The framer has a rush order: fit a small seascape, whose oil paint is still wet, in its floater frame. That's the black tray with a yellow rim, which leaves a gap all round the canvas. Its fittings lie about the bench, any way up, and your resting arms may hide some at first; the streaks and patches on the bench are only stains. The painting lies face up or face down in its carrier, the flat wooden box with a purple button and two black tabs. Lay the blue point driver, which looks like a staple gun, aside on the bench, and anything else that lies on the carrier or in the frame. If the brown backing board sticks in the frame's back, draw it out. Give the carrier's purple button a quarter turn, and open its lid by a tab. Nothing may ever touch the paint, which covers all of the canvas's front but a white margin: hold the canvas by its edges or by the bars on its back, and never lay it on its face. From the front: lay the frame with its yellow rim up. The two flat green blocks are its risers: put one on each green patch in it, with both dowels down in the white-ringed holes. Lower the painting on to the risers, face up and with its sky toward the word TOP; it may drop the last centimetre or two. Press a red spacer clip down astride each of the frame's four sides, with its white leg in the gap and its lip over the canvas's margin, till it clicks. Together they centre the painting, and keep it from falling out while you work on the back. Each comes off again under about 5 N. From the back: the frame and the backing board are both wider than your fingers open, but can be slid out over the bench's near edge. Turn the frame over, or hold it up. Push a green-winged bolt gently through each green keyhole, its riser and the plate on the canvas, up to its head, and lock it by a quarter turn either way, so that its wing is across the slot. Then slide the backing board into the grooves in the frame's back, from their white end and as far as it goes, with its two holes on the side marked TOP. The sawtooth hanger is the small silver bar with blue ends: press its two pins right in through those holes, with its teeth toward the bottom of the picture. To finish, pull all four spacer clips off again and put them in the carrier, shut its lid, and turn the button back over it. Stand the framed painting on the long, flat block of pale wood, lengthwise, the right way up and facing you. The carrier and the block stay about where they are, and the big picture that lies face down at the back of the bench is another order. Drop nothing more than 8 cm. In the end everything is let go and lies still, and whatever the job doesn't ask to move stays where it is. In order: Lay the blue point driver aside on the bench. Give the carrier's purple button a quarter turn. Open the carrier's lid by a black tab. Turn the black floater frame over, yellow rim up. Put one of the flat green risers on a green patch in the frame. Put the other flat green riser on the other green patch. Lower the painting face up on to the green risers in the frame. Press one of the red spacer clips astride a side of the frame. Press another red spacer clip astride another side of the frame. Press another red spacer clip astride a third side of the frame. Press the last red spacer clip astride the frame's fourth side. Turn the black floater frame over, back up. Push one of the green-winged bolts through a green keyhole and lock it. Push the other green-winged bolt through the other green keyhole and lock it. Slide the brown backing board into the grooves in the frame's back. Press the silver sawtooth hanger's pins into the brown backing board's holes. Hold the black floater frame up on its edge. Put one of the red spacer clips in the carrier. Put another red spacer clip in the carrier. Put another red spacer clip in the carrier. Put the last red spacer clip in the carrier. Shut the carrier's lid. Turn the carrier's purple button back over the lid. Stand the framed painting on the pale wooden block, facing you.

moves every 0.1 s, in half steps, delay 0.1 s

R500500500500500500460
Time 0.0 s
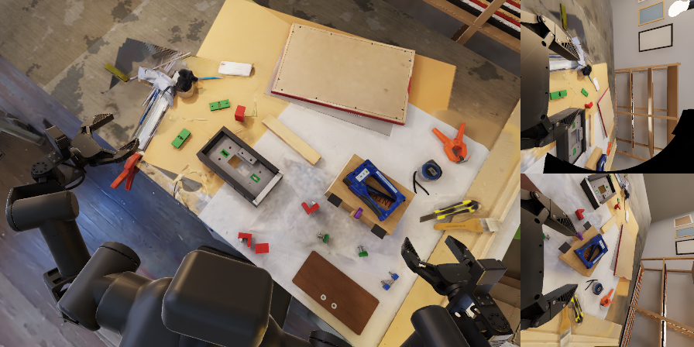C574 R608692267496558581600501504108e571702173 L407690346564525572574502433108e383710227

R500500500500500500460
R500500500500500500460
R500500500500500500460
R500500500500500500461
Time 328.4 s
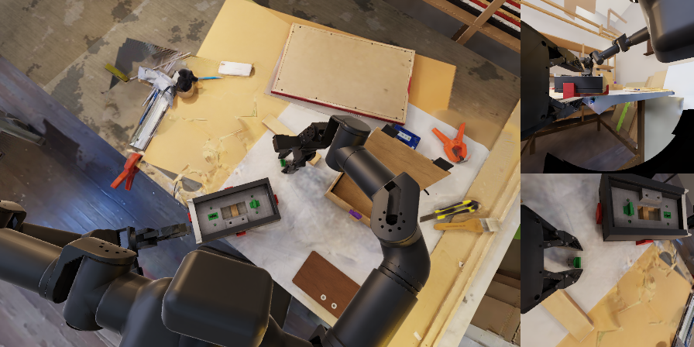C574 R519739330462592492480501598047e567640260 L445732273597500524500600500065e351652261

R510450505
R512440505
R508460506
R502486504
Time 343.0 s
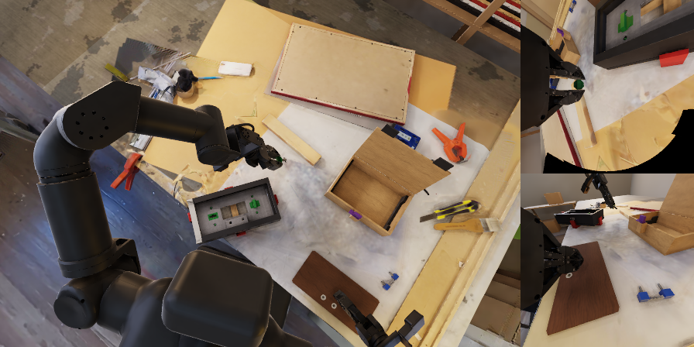C574 R559735223461571559539571441000e570619140 L515722327553584508472508596027e422612303

L455420477483474513490
L457428477483474513490
L455446475481474513490
L457458475483474513490
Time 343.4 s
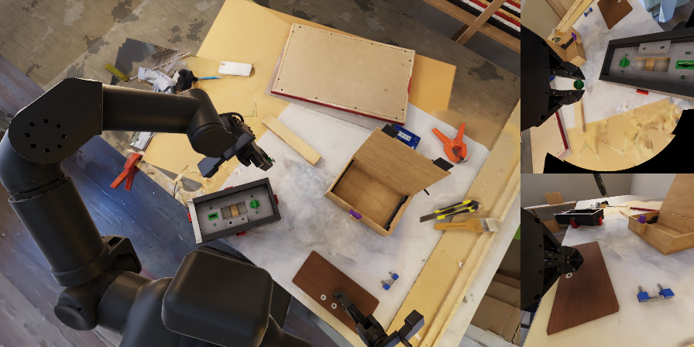C574 R559735223461571559539571441000e570619140 L505706319541591504450519585027e416599295

L454474471483472513490
L456482469481472513490
L454494465479472515490
L454498467481472515490
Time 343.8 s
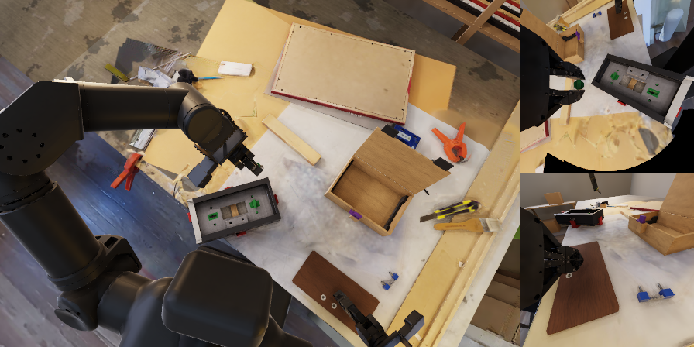C574 R559735223461571559539571441000e570619140 L495702312532595497432525569027e414594291

L454502463481474515490
L454502463481474515490
L452502463481472515490
L452502463481472515490
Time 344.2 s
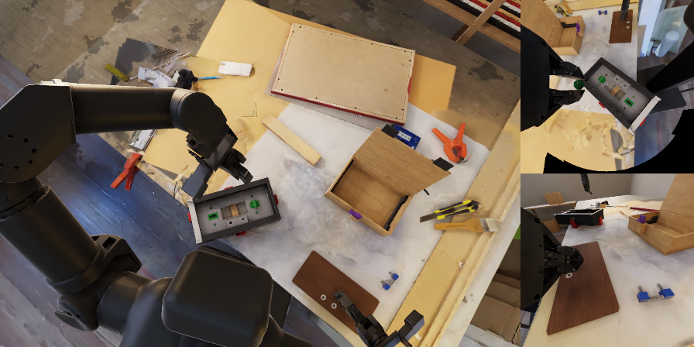C574 R559735223461571559539571441000e570619140 L488702304525596490419527552027e413592288

L452504463481474515490
L452504463481474517490
L452506461479472517490
L454508463479472515490
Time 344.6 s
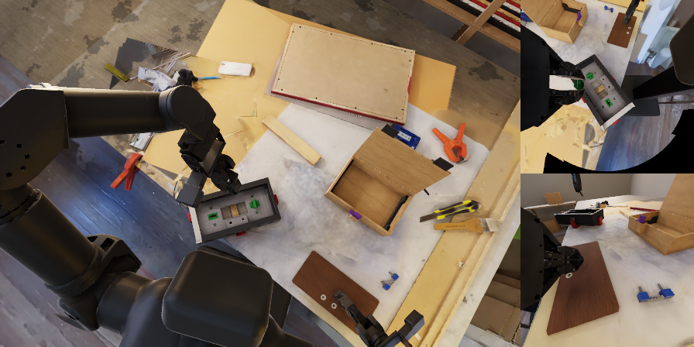C574 R559735223461571559539571441000e570619140 L478702295517596477406523527027e411589285

L456516465481472515490
L460520468481472515490
L462528470479472517490
L464536474479472517490
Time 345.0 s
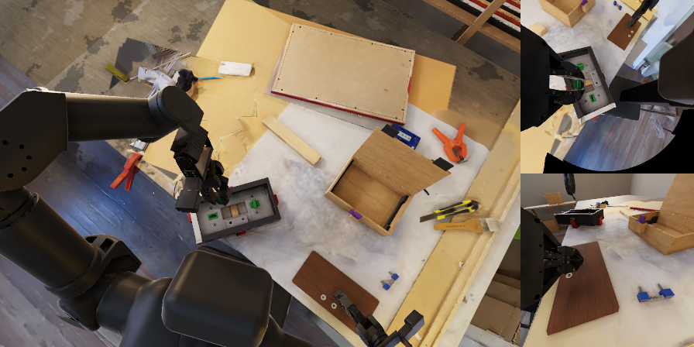C574 R559735223461571559539571441000e570619140 L470705287514593466401516503027e411589284

L469544476481476515490
L475542480483480513490
L479536485487482511490
L486520493494490508490e493514514
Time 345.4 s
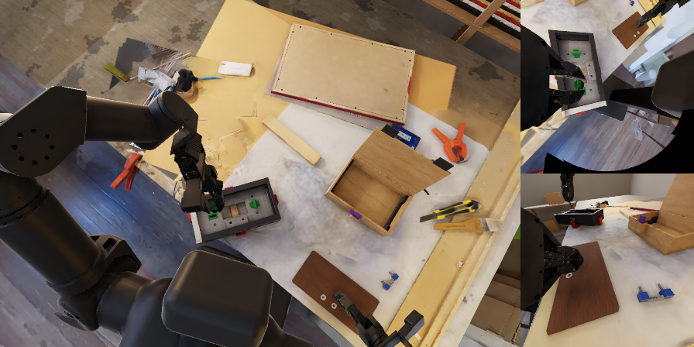C574 R559735223461571559539571441000e570619140 L466713283512590457401507486027e413592288

L488516493494492506490e491514513
L494518492492490504490
L490520491494492504490
L492516494496494504490
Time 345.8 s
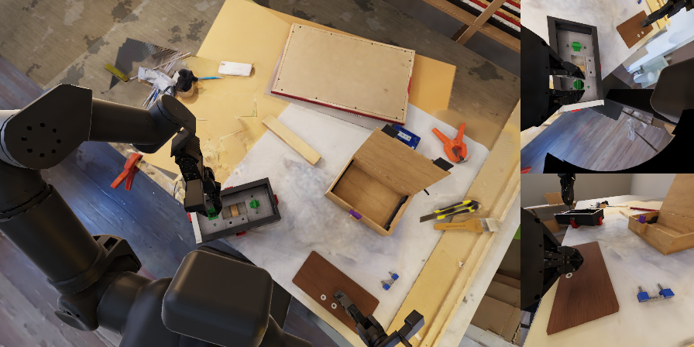C574 R559735223461571559539571441000e570619140 L464716282512588454402503481027e412594290

L492512496496494504490
L492512496496494504490
L492512496496494504490
L492512496496494504490
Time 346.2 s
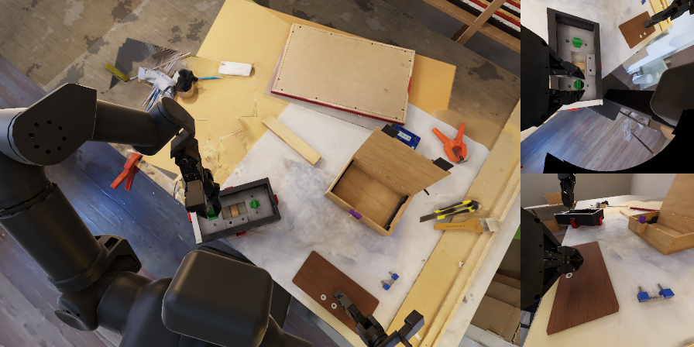C574 R559735223461571559539571441000e570619140 L463718281512587452403501477027e412595291

L492512496496496504490
L494508498
L498504502
hold
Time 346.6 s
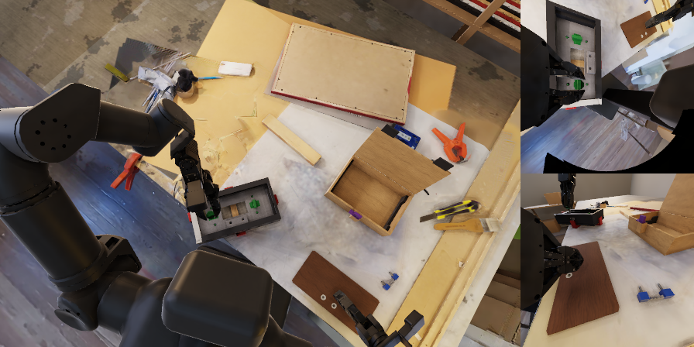C574 R559735223461571559539571441000e570619140 L463720280512586451403499475027e413597292

hold
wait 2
L500504500
L502508500500498500490
L506510502
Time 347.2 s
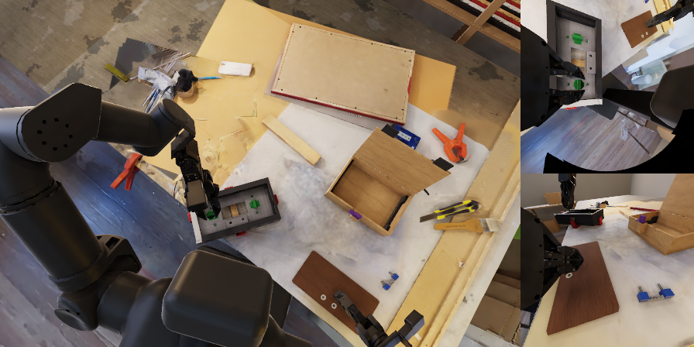C574 R559735223461571559539571441000e570619140 L463720281512586451403499474027e413597293

L504506502
L502506500
L502508500
L500510500
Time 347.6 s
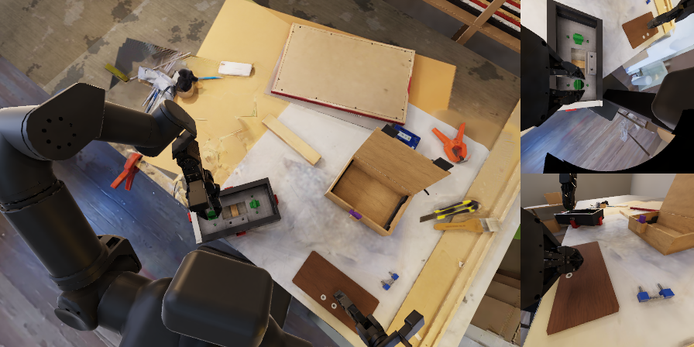C574 R559735223461571559539571441000e570619140 L463721281513586451404499474027e414598294

L500510502
L500510500
L500510500
L498510500
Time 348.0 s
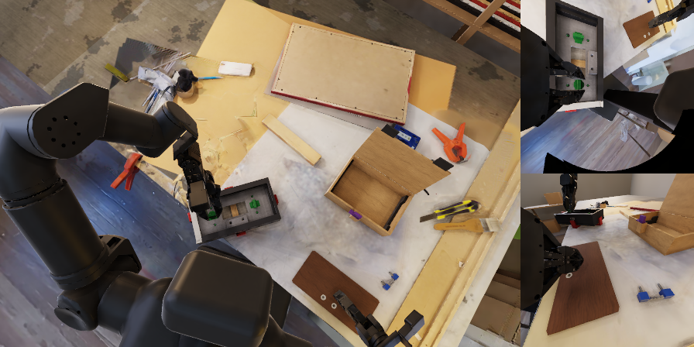C574 R559735223461571559539571441000e570619140 L463723281513586451404499474027e414599295

L500510502
L500510500
L500510500
L500510502
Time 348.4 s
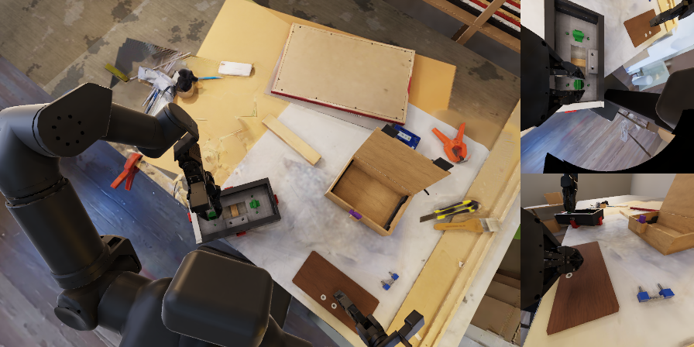C574 R559735223461571559539571441000e570619140 L463725281512586451404499474027e414600296

L500510502e494508506
L500508502
L500508502
L500508502
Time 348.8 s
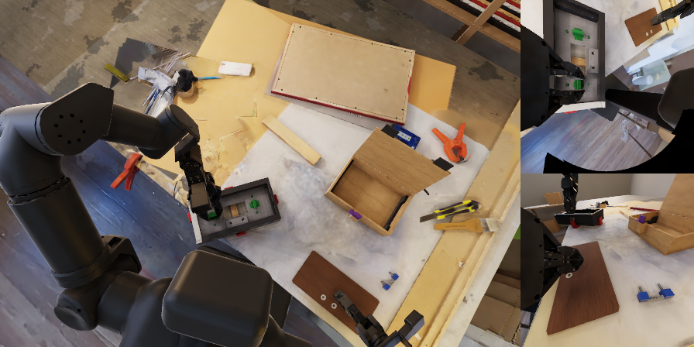C574 R559735223461571559539571441000e570619140 L463727281512586451403499474027e414602297

L500508502
L500508502
L500506502
L500506502
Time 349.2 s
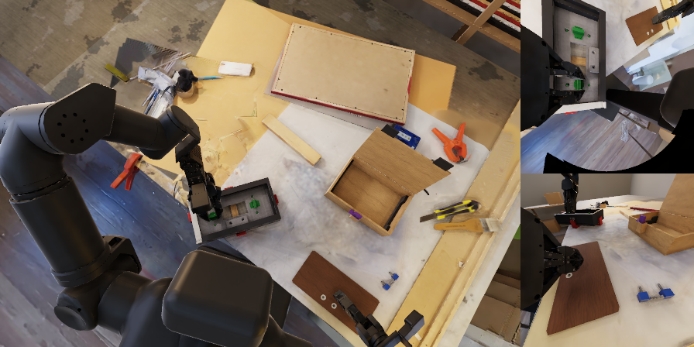C574 R559735223461571559539571441000e570619140 L463728280512586451403499474027e415603297

L500500500
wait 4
L500500500500516500490
L498502500500532500490
L500502500500540500490
L500502500500540500490
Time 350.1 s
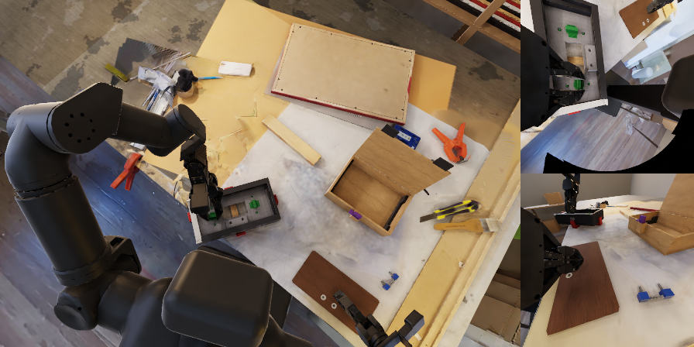C574 R559735223461571559539571441000e570619140 L463728280505586450401499489027e417604299

L500502500500538500490
L500502500500538500490e517528517
L500502500500540502490e513530517
L498502498498538500490
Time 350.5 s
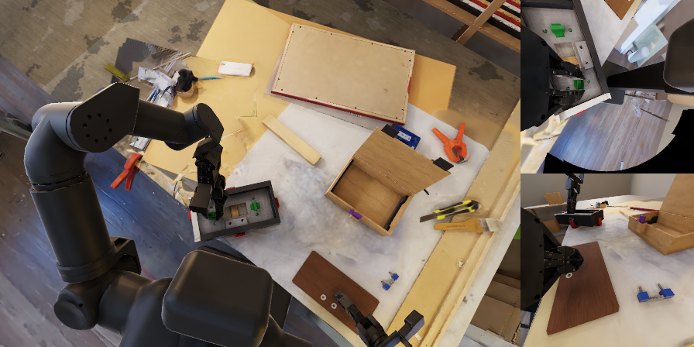C574 R559735223461571559539571441000e570619140 L463728281489586451402499520027e423609302

L498502498498538500490
L498502498500540502490
L498502498500540502490
L498502498500540500490e515532513
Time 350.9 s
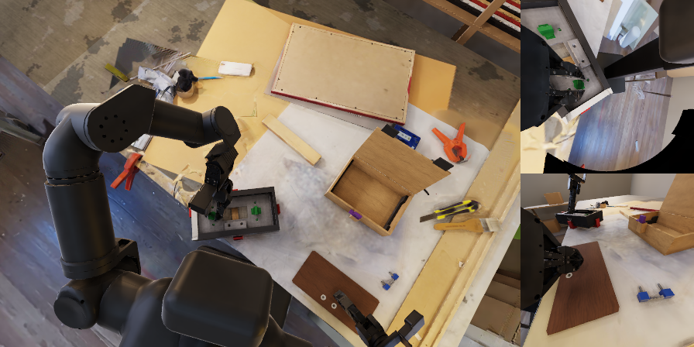C574 R559735223461571559539571441000e570619140 L462728281477586455410499544027e428613304

L498502500500540500490e509536515
L500502498498538500490
L500502498498538500490
L500502500500540500490
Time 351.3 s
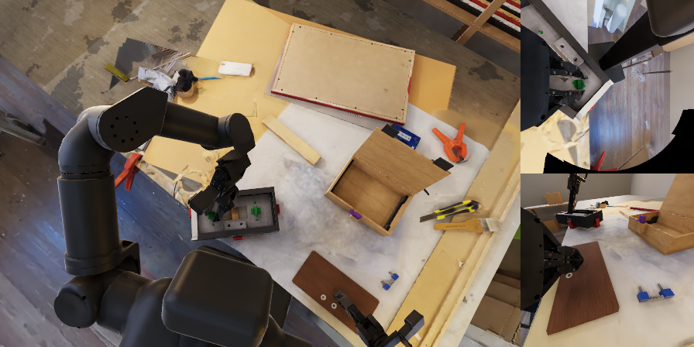C574 R559735223461571559539571441000e570619140 L462728281465586463426499567027e432618306

L500502500500540502490e519530509
L500502500500540502490e515536511
L500504498498538500490
L498502496498538500490
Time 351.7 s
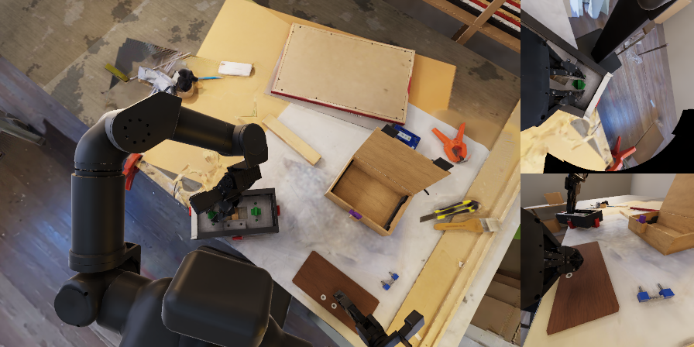C574 R559735223461571559539571441000e570619140 L462728282455586476451499587027e437623307

L498502498500540500490
L500502498500540500490e518528503
L500502498500524500490e508524504
L500502496498506500490
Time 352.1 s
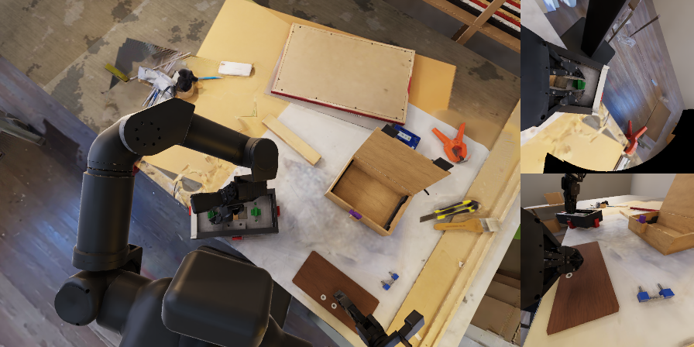C574 R559735223461571559539571441000e570619140 L462728282451586487472498596027e441626307

L498502496
L498502496
L498502496
L498502496
L498502496
L498502496
L500500498500504500490
L500500500500506500490
L500500500500516500490
L500500500500526500490e510524503
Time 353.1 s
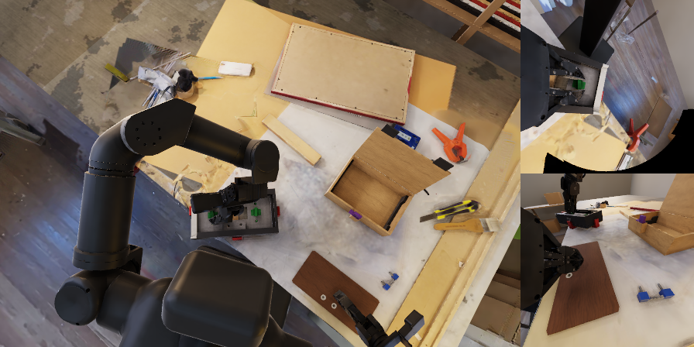C574 R559735223461571559539571441000e570619140 L462728282451586490478498598027e442628307

L500500500500530502490e510528505
L500502496498528500490
L502500496498516500490
L502500496
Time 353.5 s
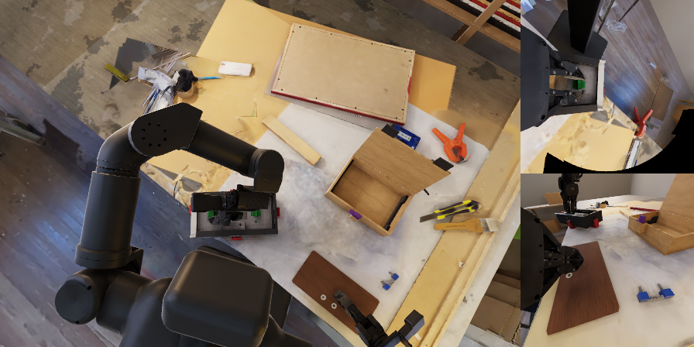C574 R559735223461571559539571441000e570619140 L461728283449586499496498600027e443631307

hold
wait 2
L500500498500500500514
L500500498500500500514
L500500500500500500511
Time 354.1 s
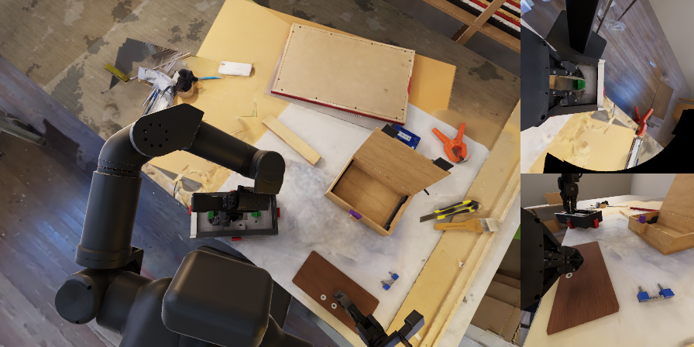C574 R559735223461571559539571441000e570619140 L462728282449586499496498600032e444632307

L500500500500500500505
hold
hold
hold
